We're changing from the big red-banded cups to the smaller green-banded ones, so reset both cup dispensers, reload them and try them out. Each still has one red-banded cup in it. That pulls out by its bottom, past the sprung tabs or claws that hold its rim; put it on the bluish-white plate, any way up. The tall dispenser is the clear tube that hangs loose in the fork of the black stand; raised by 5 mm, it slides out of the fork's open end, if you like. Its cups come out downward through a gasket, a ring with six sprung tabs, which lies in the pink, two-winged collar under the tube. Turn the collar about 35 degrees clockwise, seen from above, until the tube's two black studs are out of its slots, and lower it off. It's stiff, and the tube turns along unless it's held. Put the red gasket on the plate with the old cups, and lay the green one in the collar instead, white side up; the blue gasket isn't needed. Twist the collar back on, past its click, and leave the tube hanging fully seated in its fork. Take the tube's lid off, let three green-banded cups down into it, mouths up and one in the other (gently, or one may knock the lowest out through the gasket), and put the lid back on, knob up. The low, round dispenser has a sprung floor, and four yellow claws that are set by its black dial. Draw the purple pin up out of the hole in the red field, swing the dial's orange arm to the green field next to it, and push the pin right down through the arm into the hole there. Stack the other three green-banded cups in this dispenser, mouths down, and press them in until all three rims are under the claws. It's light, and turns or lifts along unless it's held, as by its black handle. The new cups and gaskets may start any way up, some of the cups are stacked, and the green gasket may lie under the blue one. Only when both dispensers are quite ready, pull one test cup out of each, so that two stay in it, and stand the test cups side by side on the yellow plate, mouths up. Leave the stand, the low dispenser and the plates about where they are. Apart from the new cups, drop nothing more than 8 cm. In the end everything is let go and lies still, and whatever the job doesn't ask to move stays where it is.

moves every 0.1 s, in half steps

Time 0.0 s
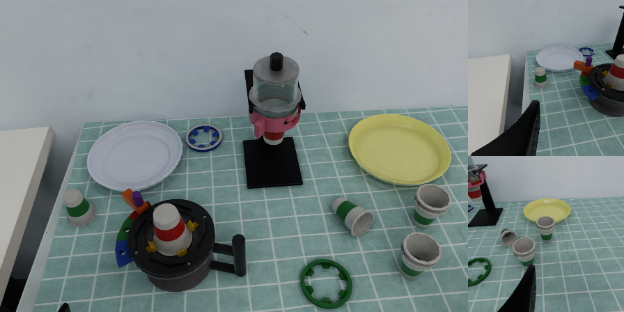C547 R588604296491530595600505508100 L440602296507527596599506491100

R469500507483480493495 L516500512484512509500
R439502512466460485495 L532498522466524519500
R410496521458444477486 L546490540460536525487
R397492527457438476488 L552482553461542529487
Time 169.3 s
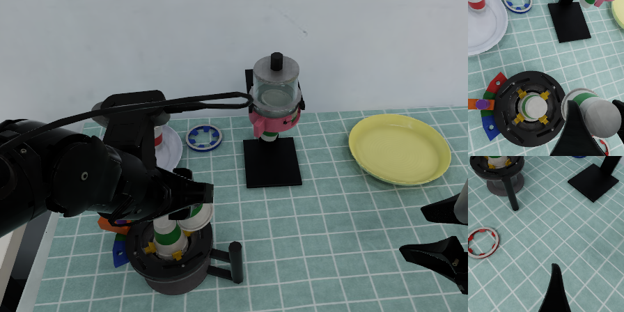C547 R551604319441568543559500581060 L480601329531579554595481474034

L420536518526532551490
L459514510515518527490
L487500504507508510490
L494498500506504505490
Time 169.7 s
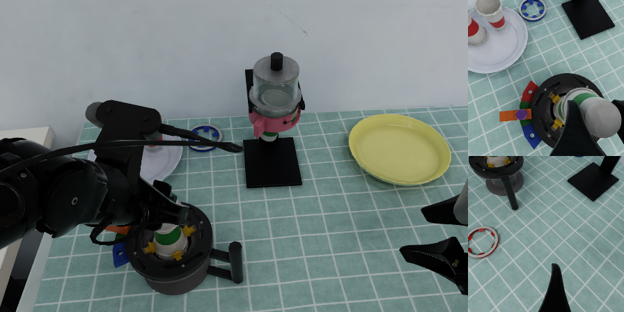C547 R551604319441569543559500581060 L473604332525579557593497463034

L493498498503504503490
L495500497
L495500497
hold
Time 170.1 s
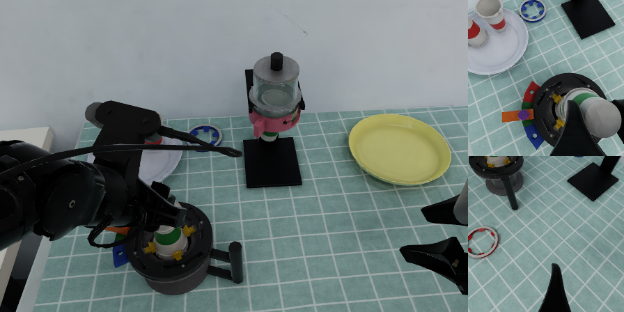C547 R551604319441569543559500581060 L472604331525578557592498462034

hold
hold
hold
hold
L498504501
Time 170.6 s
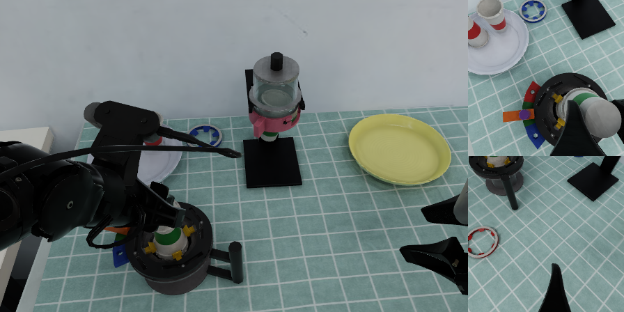C547 R551604319441569543559500581060 L472604331525578557592499462034

L498506501498498501490
L499516502494498502490
L499526502492498502490
L501536504489498505490
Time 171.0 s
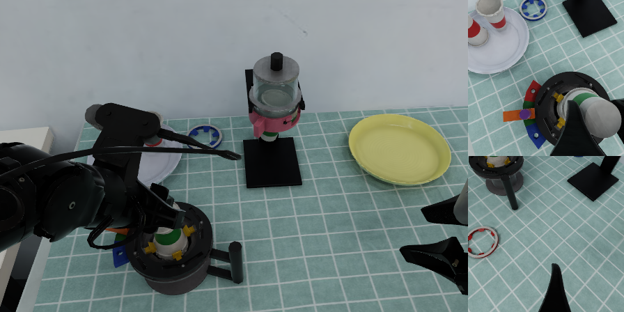C547 R551604319441569543559500581060 L472605331524579556592499462034

L502544506487498506490
L502546506487498506490
L504544507487500504490
L505542509487500504490
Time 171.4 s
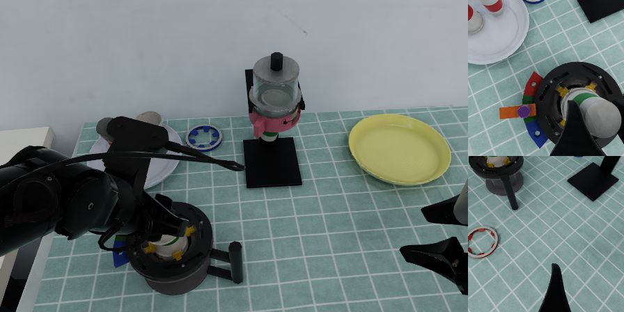C547 R551604319441569543559500581060 L471612331521584551593500462034

L507540510487500504490
L509534508490500503490
L507528504490498501490
L505526503492498500490
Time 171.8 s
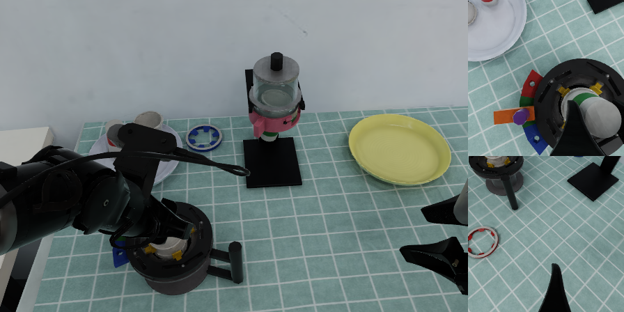C547 R551604319441569543559500581060 L471617333519586547592500462034

L505526503492498502490
L504526501490498503490
L504528501490500503490
L504528501490500503490
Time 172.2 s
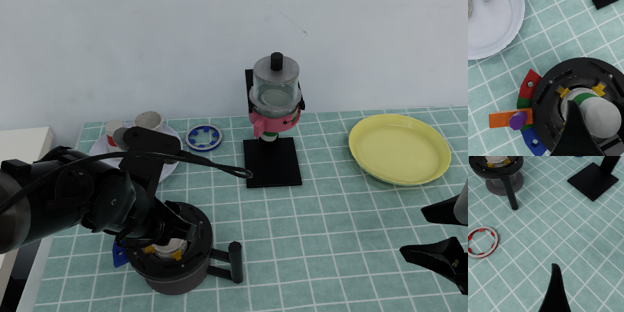C547 R551604319441569543559500581060 L472619333519587545592500462034

L504532499490500503490
L501528498490498503490
L501524496490498503490
L500524494492498502490
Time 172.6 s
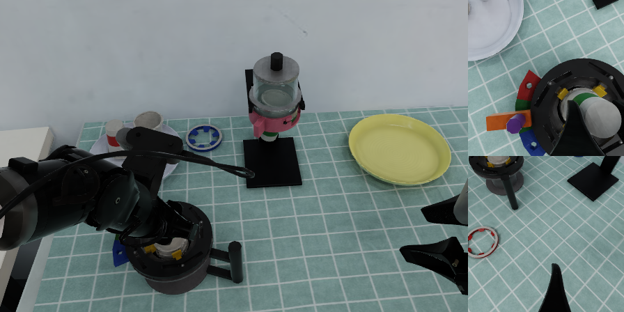C547 R551604319441569543559500581060 L472620334519587545592500462034

L500524494490500503490
L500524494490498503490
L500524494492498502490
L500520492492498502490
L499504496
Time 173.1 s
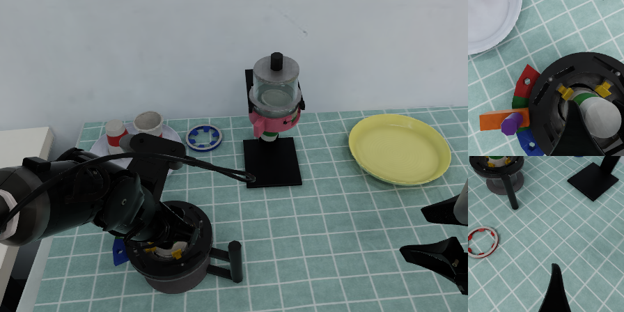C547 R551604319441569543559500581060 L472623333517589542593500463034

hold
hold
hold
hold
hold
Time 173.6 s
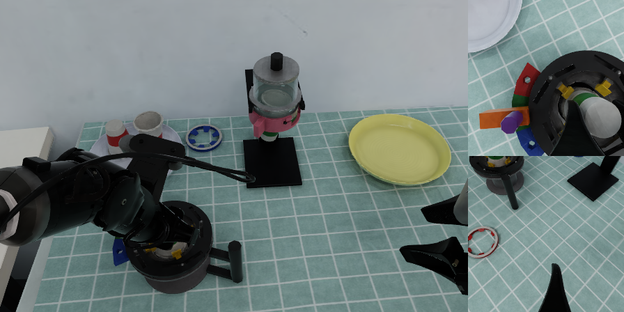C547 R551604319441569543559500581060 L472623333517589542593500463034

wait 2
L500490500
L500480500504500499490
L501482502504502499523
L503484503504502499523
L503490503504502499514
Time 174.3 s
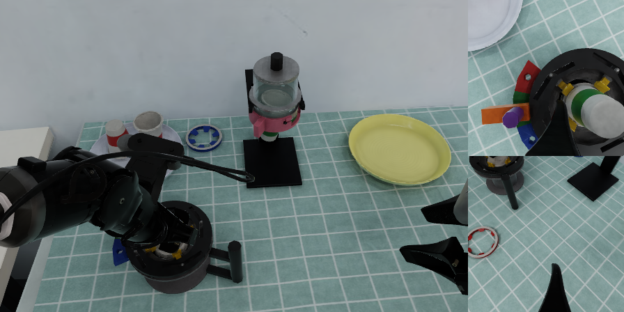C547 R551604319441569543559500581060 L471622332517590541593500463055

L502490506
L504490505
L504488507
L502492506
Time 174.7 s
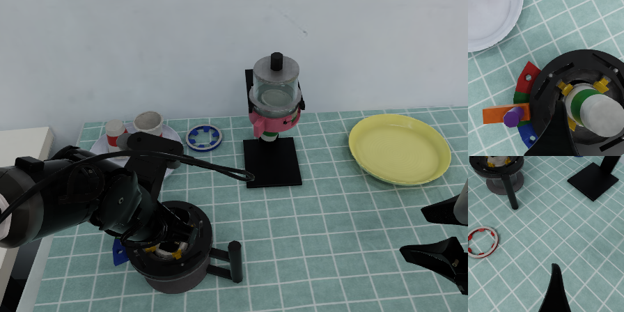C547 R551604319441569543559500581060 L471622332517589542593500463056

L502494506
L502496506
L501486502
L499474498
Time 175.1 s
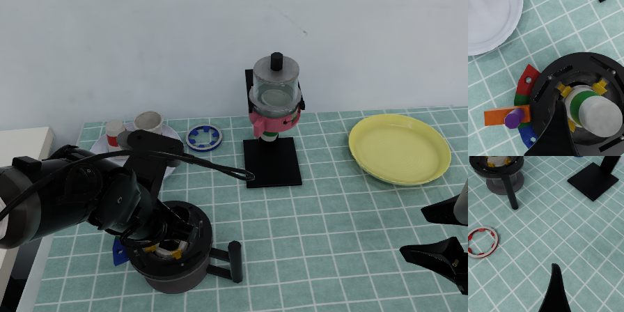C547 R551604319441569543559500581060 L472620333518589543592500462056

L488468468497488497500
L477468440491478497500
L499486408489482499512
L524508388486492502512
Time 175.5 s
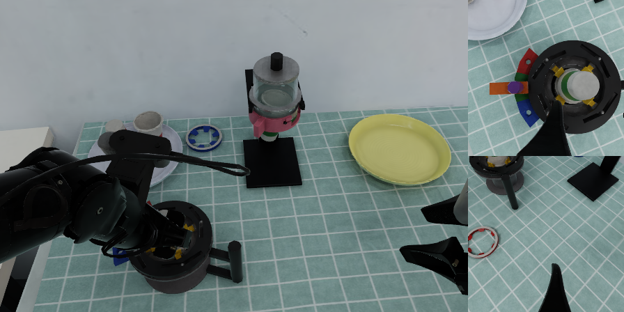C547 R551604319441569543559500581060 L472614324517589543595497468065

L565532384489512505515
L591546386491526505510
L611564399493536504513
L620576413497540503509
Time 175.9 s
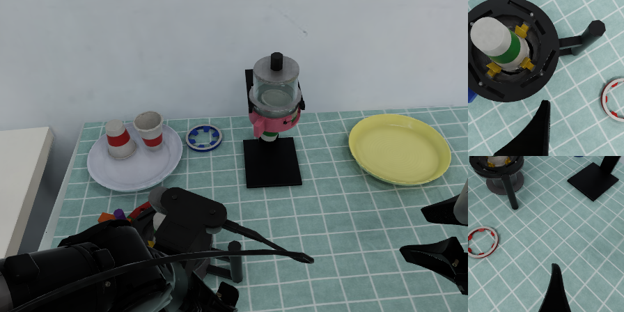C547 R551604319441569543559500581060 L488621305522590537588498453083

L623598429498542499507
L619614436497542497500
L576582460497526497500
L533544479498512499500
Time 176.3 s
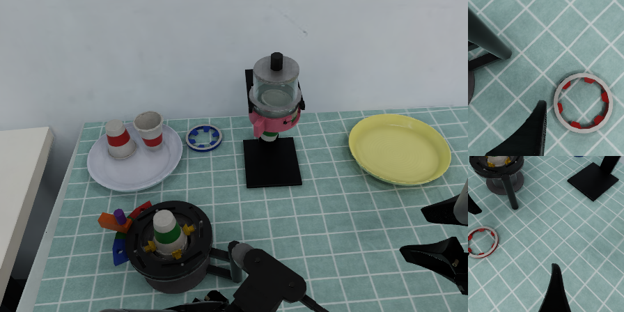C547 R551604319441569543559500581060 L506635296531590530576496435088

L505518494
L495514497
L493514498
L493512498
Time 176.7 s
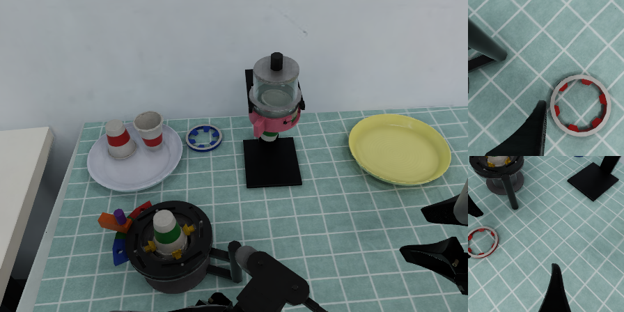C547 R551604319441569543559500581060 L507636296532590530576495435088

L493510498
L496506499
L496504499
L498502499
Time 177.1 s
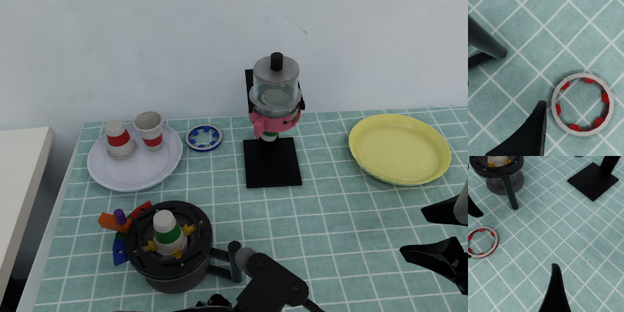C547 R551604319441569543559500581060 L506637296531590530576496435088

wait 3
L502518499497500505500
L504536499495500510500
L506542498493500511500
L511536501495500510500
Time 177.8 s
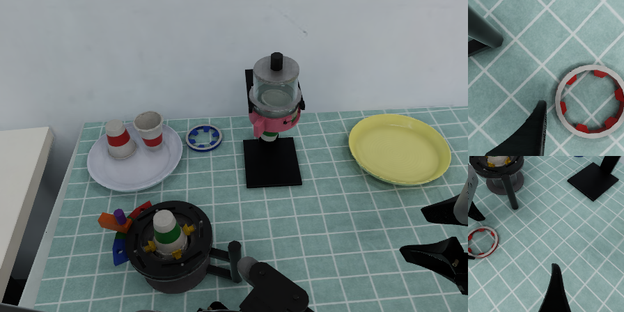C547 R551604319441569543559500581060 L505643295525593527576498435088

L513526502498500507500
L511518503497500505500
L509508503
L507500504
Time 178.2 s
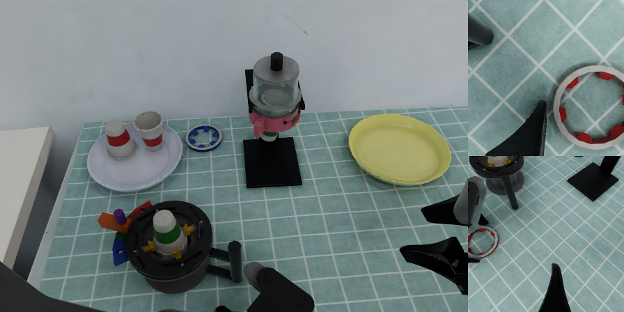C547 R551604319441569543559500581060 L505647295522594525576499435088

L507498504
L505498503
L505498503
L505498503500500500482
L505498503500500500482
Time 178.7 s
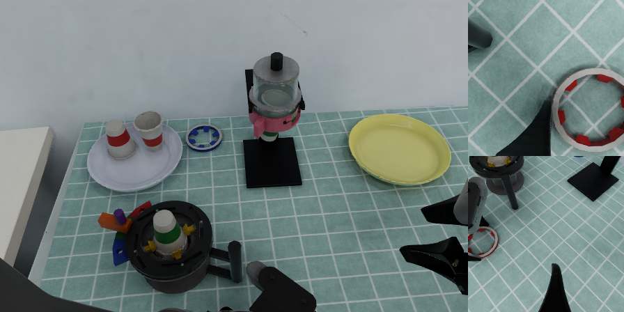C547 R551604319441569543559500580060 L506647296522594525576499435078

L502498501500500500491
L502498501500500500494
L502498501502500499494
L500498500502500499494
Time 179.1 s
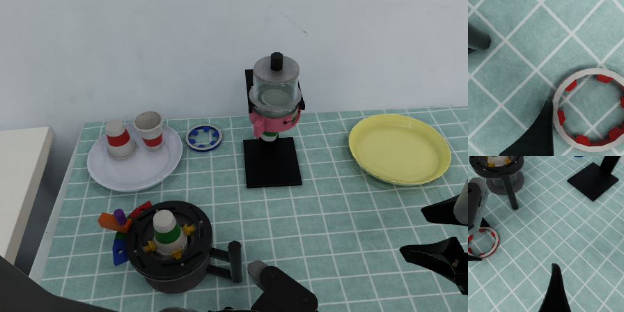C547 R551605319441569543559500580060 L506646296522594525576499435076

L500498500500500500504
hold
hold
hold
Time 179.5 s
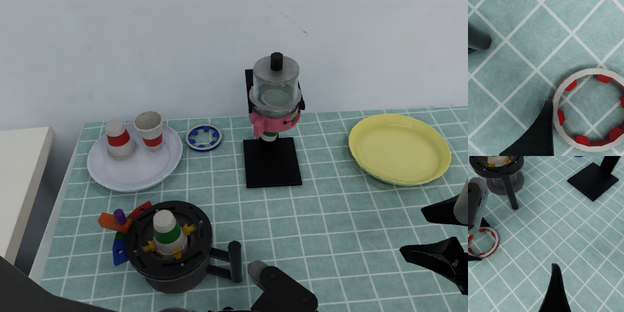C547 R551605319441569543559500580060 L506646296522594525576499435076

hold
L502488506
L501478510502498499500
L494436523508498500500
L489398533514498498500
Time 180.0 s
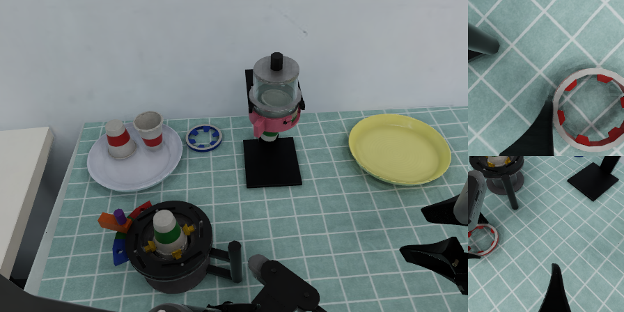C547 R551605319441569543559500580060 L506641297522594527576501435076

L477366553520496498500
L466354565525494499500
R482504501499496498500 L449362587525488501500
R462508505499494496500 L437372603524482503500
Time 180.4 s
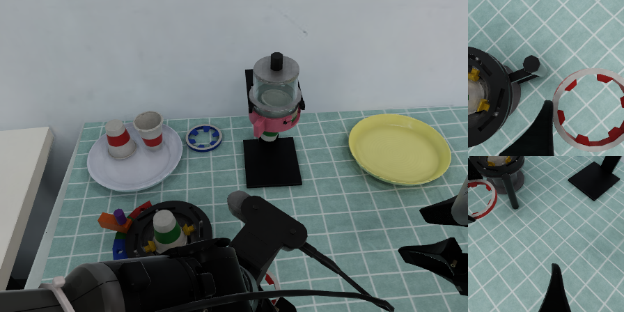C547 R550605318441569542558500581060 L501619309520590540579509440076

R415518509498484494492 L423402624517474507500
R377522517500478492492 L417426638513470509500
R351526519501472489489 L410458645504468507500
R340526518501470489493 L407488646495466506500
